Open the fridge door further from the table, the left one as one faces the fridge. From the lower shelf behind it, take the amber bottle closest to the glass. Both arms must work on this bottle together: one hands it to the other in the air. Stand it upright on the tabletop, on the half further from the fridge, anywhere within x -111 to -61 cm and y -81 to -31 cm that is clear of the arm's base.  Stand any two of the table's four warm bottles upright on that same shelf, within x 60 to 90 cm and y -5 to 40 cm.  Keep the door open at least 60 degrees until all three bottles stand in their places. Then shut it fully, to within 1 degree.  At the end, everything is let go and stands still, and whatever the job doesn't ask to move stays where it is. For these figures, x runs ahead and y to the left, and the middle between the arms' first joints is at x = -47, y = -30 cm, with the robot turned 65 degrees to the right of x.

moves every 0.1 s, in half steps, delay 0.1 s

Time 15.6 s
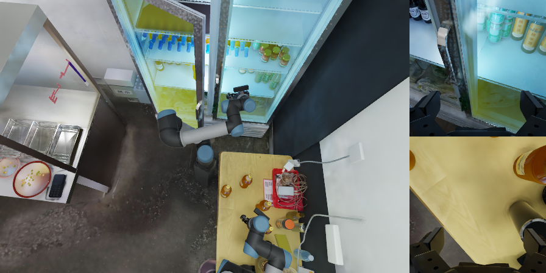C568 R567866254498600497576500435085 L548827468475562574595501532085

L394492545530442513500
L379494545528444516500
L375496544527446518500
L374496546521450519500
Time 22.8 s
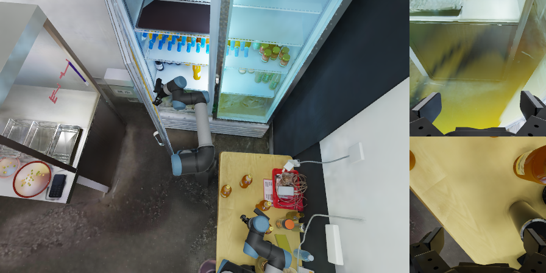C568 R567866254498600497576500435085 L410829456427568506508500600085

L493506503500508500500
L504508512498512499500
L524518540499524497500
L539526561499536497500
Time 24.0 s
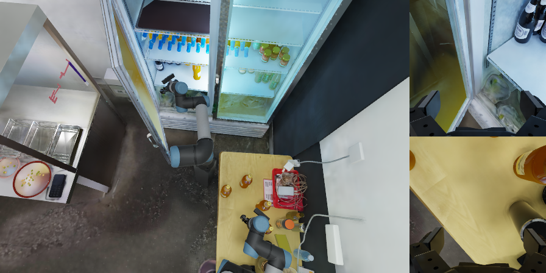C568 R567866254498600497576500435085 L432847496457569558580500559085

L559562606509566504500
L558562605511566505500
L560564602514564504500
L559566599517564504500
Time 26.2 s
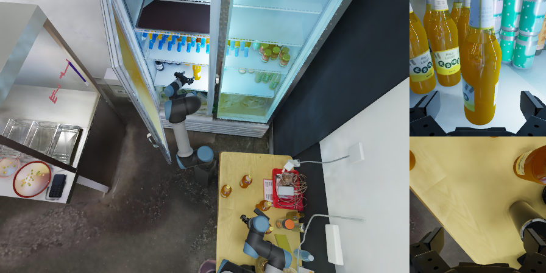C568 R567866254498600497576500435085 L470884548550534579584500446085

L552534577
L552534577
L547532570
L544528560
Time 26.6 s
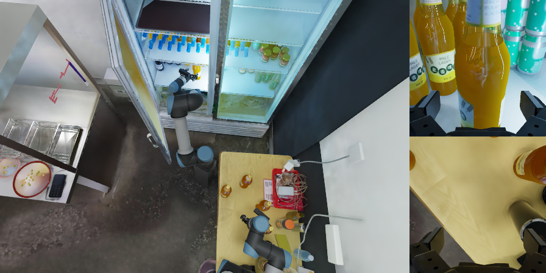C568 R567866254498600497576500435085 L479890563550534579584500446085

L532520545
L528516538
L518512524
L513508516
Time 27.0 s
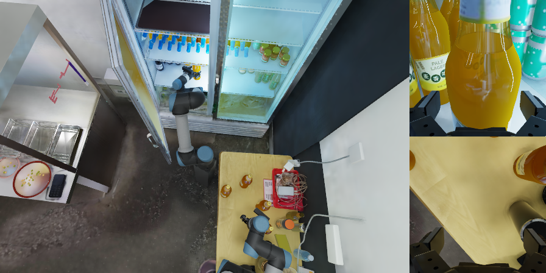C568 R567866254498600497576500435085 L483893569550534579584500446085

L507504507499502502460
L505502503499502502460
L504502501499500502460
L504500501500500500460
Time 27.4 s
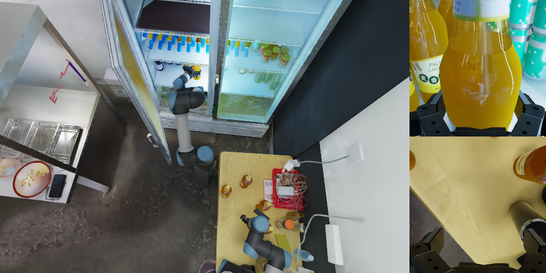C568 R567866254498600497576500435085 L484893571551535579584501446067

L504500501500500500460
L503500499500500500460
L501496498
L499490497
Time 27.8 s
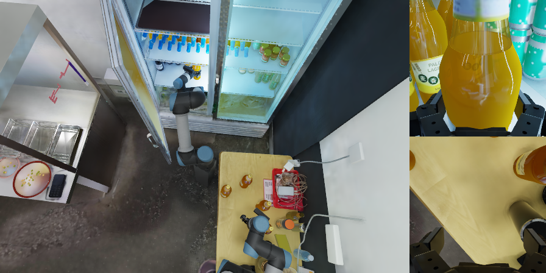C568 R567866254498600497576500435085 L484893571550535579584501446067

L497478493
L495466489
L494464491501500498490
L494468494
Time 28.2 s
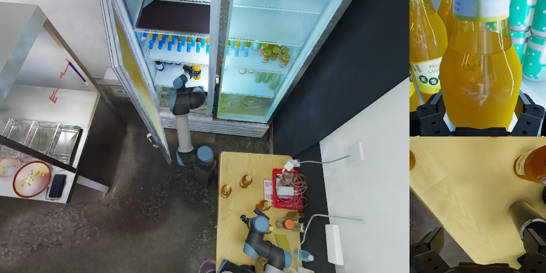C568 R567866254498600497576500435085 L484891570550535579584500446067

L495476497
L497480498
L497484498
L497486498
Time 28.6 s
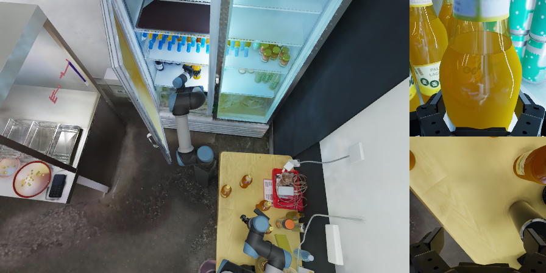C568 R567866254498600497576500435085 L484889569551535579584499446067

L497486498
L497486501
L497488501
L497492501
L498496499
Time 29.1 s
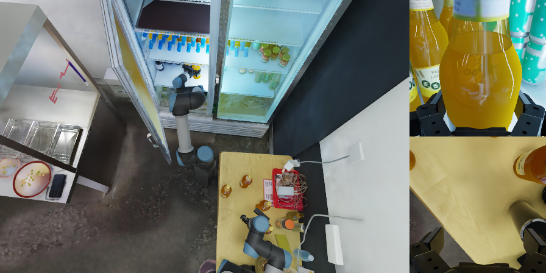C568 R567866254498600497576500435085 L483888569550535579584500446067

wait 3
L496498492
L491498485
L477498463
L466500449
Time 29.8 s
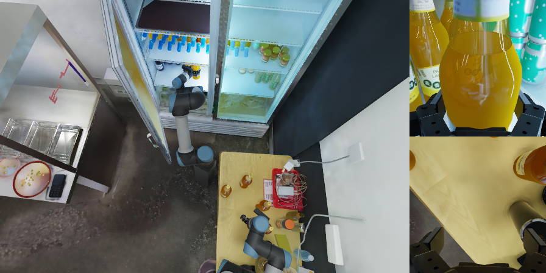C568 R567866254498600497576500435085 L482888567551534579584500446067

L453500426
L446498414
L438498402
L433498398
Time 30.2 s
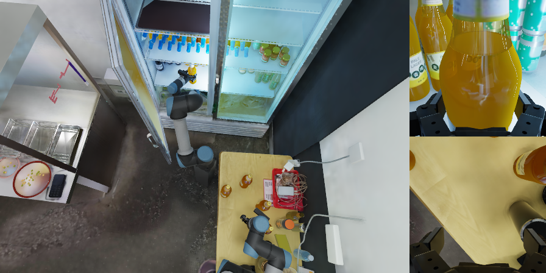C568 R567866254498600497576500435085 L474887554551534579584500446067

L442498392500502500490
L451496389500504500490
L488492384500512500490
L516490386500518500490
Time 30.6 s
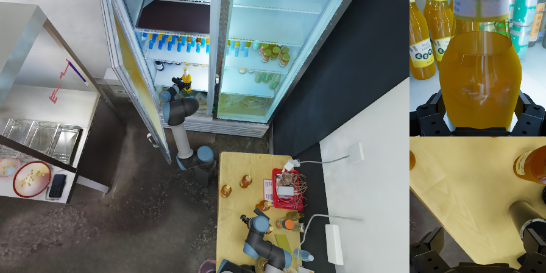C568 R567866254498600497576500435085 L464886534552534578583500445067

L562488388500526500490
L585488389498528499490
L604486389498532499490
L606486390498534499490
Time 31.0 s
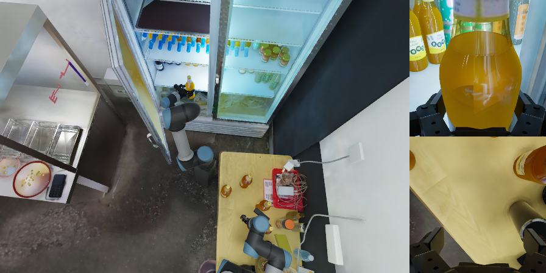C568 R567866254498600497576500435085 L477883511565534568572500431067

L609486392500536500490
L609486392500534500490
L613486395500534500490
L615486398498536499490
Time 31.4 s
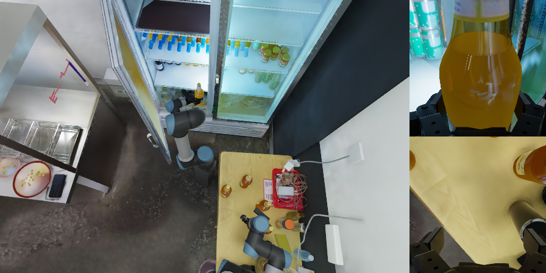C568 R567866254498600497576500435085 L496880491578534552556501417067

L618488401498538499490
L620486402498538499490
L620486402498538499490
L622486403498540499490
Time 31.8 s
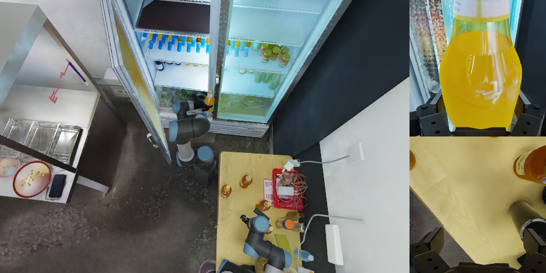C568 R567866254498600497576500435085 L515878476587534535537500407067

L619486403498540499490
L620484402500542500490
R504492508501500498500 L617482400499542502490
R507482514504498498500 L615482398497542501490
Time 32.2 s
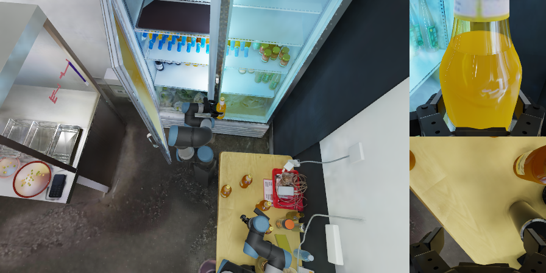C568 R567866254498600497576500435085 L536874458593534512513501401067

R518460534506496494495 L610480395497542501490
R525444545510494492495 L609480392497542501490
R535422564512492489491 L604476389499544502490
R537412570515490488500 L601476387497542501490
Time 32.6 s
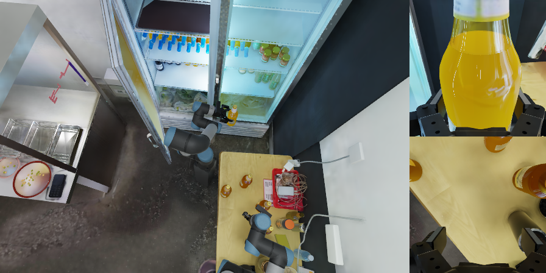C568 R571857261502600503578500437080 L559869437593534484483501401067

R540404577515490488491 L593472384497542501490
R540406577515490488500 L590470382497540501490
R540406577515490488491 L582464379499540502490
R540406577515488488500 L580460378500540500490
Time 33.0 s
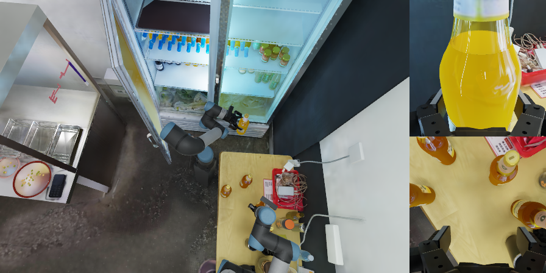C568 R578842273508599512581500442071 L573863418587534463461500408067

R539406576515488491491 L574456377500538500490
R540404577515490491500 L571454374499538502490
R540406577517490489495 L565450373499534502490
R541406580517490489500 L563448372499534502490
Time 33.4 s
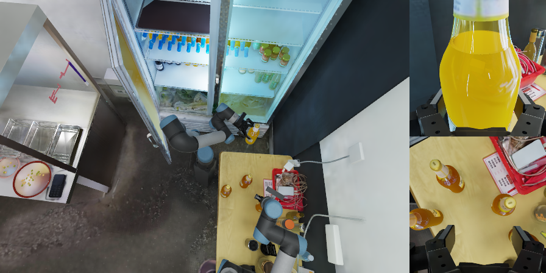C568 R586822289514596523585500448062 L588854392574534442438500422067

R541406580517488489500 L560448372500532500490
R541406580518490490500 L557446370500532500490
R542406578518490490500 L554446368500528500490
R542406578518490490500 L552446367499526502490
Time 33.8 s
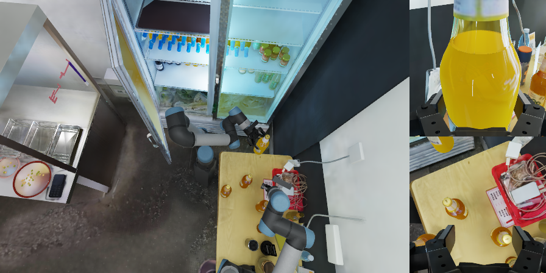C568 R593805304518592535589500454062 L598843369561534428424501435067

R542404578518488490500 L549448367501524503490
R540406577521488490500 L545448367501524503490
R536416569520490492500 L538456377501520503490
R533426563517492492500 L532462389499518502490
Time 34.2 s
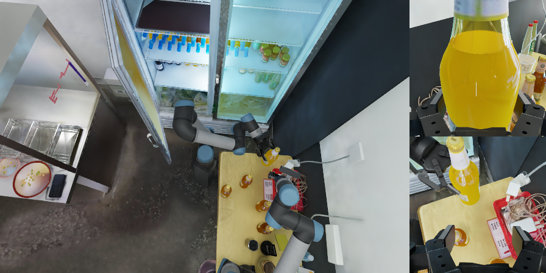C568 R600788317521585548592500461062 L606833345550534420415500447067

R524450544512494496500 L523476422499512502490
R518464531508496498500 L515484445500508500490
R508486513 L509496475
R506494506 L506500487
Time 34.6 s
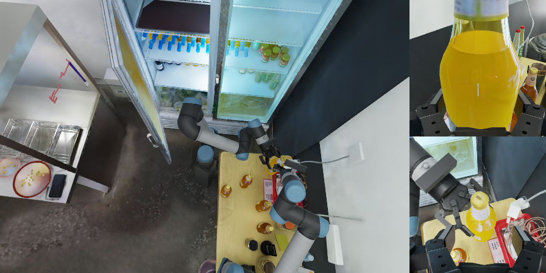C568 R602781323521582553593500464062 L608829335545533417412500452067

L504504498
L504504498
L504504498
L502502497
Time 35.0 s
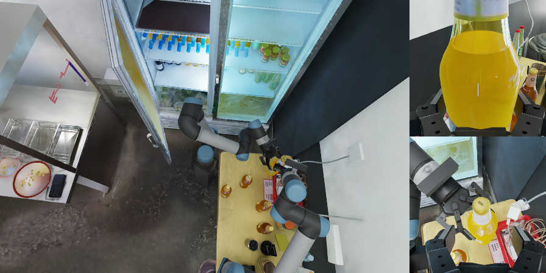C568 R603780324521582553593500464062 L609829334545534417412500452067

hold
hold
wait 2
R503512509
R505524518
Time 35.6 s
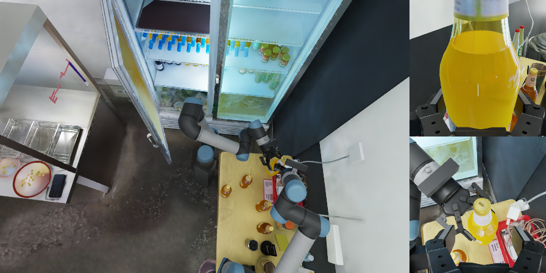C568 R603780324521582554593500464062 L609830334545534417412500452067

R513552535
R515572546
R517580550
R514574548
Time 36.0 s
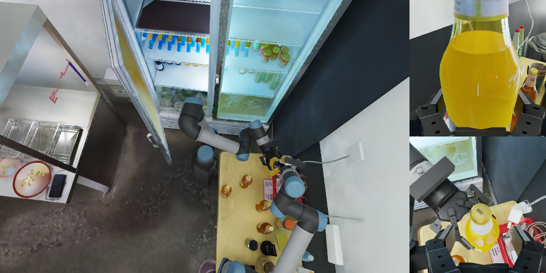C568 R606790330521582554593500463062 L609830334545534417412500452067

R511558538
R508548532
R504530519
R501522513
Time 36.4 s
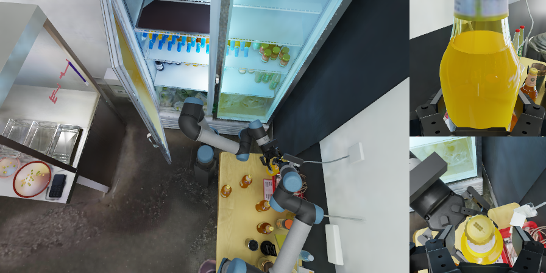C568 R609800337521582554593501463062 L609830334545534417412500452067

R498510506498500499460
R498508503498500499460
R496504502498500499460
R494502501500500500460
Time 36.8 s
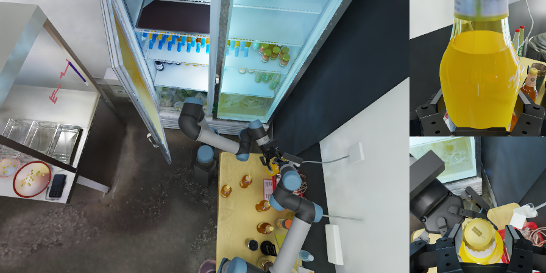C568 R609801337521582553593500463040 L609830334545534417412500452067

R493502500500500500467
R496502499500500500468
R496502499500500500468
R496502499500500500468
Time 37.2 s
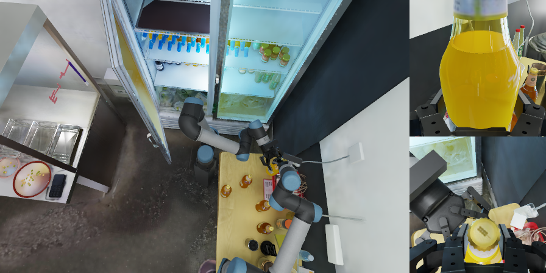C568 R608801337521582554593500463032 L609830334545534417412500452067

R496502499
R496502499
R496502499
R496502499
R496502499
R496502499
R496502499
R496502499
R496502499
R497502501
R497502501
R497502501
R497502501 L500500500500500500518
R497502501 L500498500500500500518
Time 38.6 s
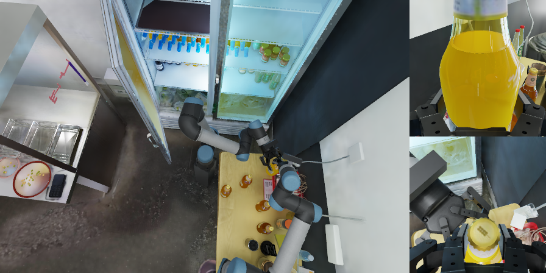C568 R608801337521582554593500463032 L609830334545534417412500452067

R497502501 L500498500500500500518
L500500500500500500511
L497502508
L495500516
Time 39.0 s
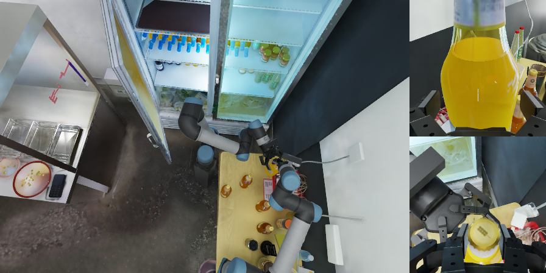C568 R608802337521582553593500463032 L609829334545533417412501452085

L482492538
L472486553
R493498486500504500490 L460502567504502505500
R487498472500506500490 L458522568506506506500
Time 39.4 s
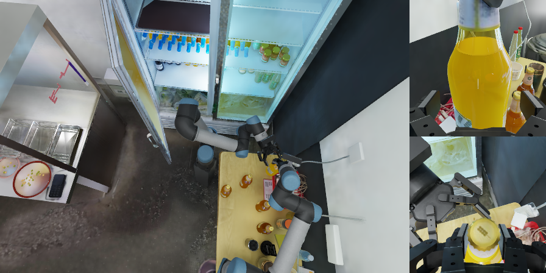C568 R608802337521582553593500463032 L605826341545533417412501453085

R466498442500514500490 L455568554512512508500
R452496420501518498490 L455600540513516509500
R425498396501524498490 L452636521516522508500
R413500388501524498490 L451646516516524508500
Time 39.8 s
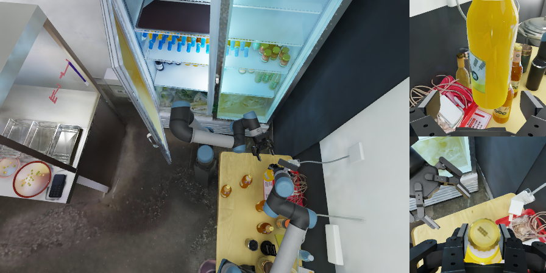C568 R601802327526582551589500455032 L596838349536540416408501460085

R402510383502526501490 L448654509516526508500
R404518384503524499490 L450654510518524509500
R410532383503524499490 L450650510513524506500
R415540382501524498490 L450648510511524505500
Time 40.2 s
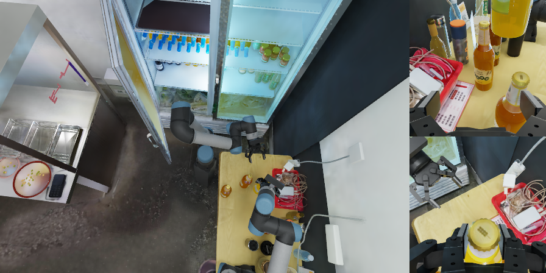C568 R582807303535582546580500440032 L586867351520551416402501478085

R423552380500524500490 L451634509499522504500
R430560382500524500490 L454624508493520503500
R440572381500524500490 L461600508484514502500
R444574382501524498490 L467582507484510502500
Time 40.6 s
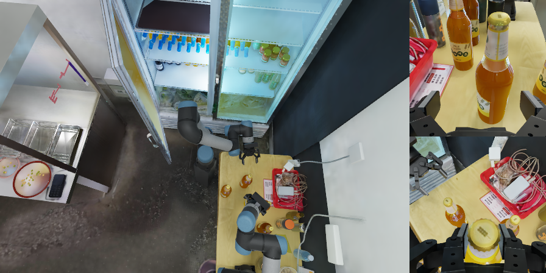C568 R570816284540582540571500430032 L579886352509549414401501490085

R448580382501520498490 L476554503486506503500
R450580383503518499490 L483538503491504503500
R453582383502516501490 L491520503
R454582381500516500490 L493512503
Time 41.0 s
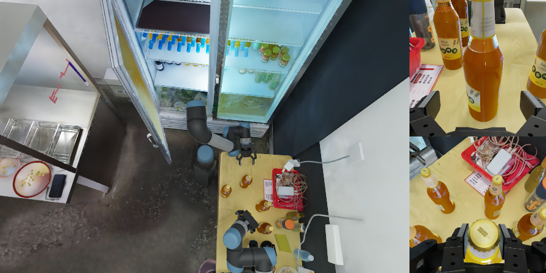C568 R561831263545582535561500421032 L576895353506542410400501494085

R454584381500512500490 L494508501
R456584382501508498490 L494508501
R460584383 L494508501
R462582384 L494508501
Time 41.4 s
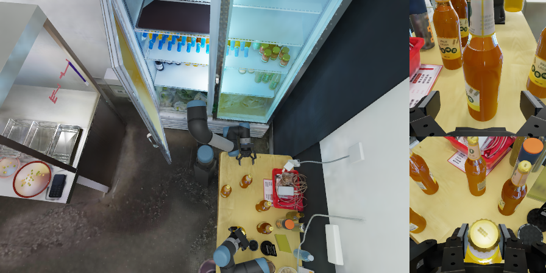C568 R552847241548582532556500417032 L576895353506542409400501494085

R471584402 L497506501
R476584420 L497504501
R489582452
R493578471
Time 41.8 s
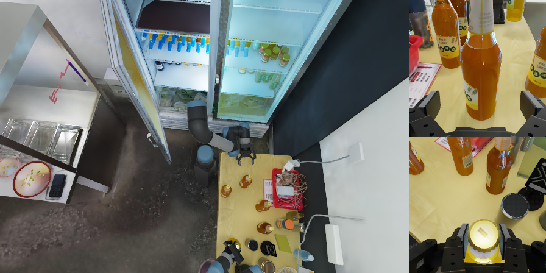C568 R546865223548582532556500417032 L575896353505542409400500494085

R500564493
R499554497
R502536501
R503528499
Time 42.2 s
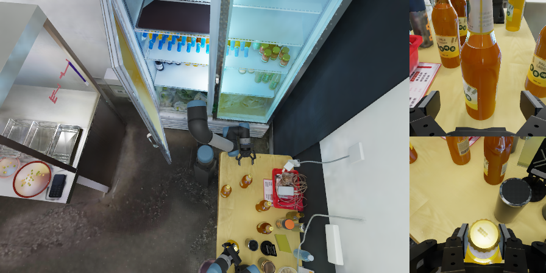C568 R546874222548582532556500417032 L575896353505542409400500494085

R502516501
R502512501
R502506501
R502504501
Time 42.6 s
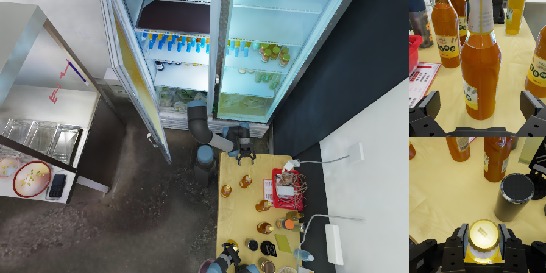C568 R546878222548582532556500417032 L575896353505542409400500494085

hold
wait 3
R502502501 L502502494
R502504501 L500504488
R500506500 L502512475
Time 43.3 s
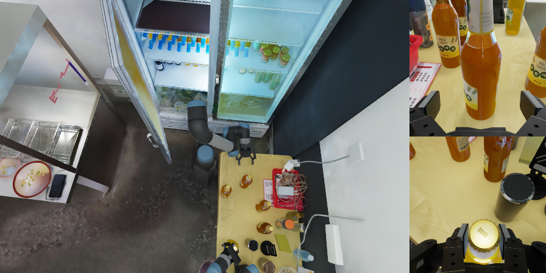C568 R546878222548582532556500417032 L575896353505542410400500494085

R500504500 L501518465
R500502500500502500540 L501522455
R501500498500502500540 L500522452
R501500498500500500540 L500524450
